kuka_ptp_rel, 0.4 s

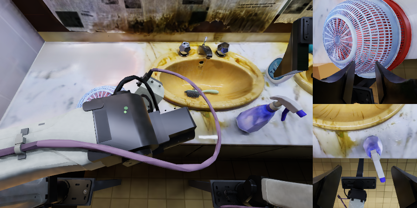R joints -11 86 110 -87 -5 -9, 278 -353 299, 46 0 -89, -1 -100 -1, 87. L joints -70 98 87 -81 -49 -48, 198 85 187, 71 27 -65, -17 -83 -53, 35. Camera 51 -16 558, 46 1 -89, 1 -100 0

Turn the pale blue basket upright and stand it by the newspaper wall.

L: PTP_REL {A1 -13.57, A2 2.48, A3 -12.96, A4 -2.03, A5 -5.86, A6 -9.17}
L: GRIP(34.7)
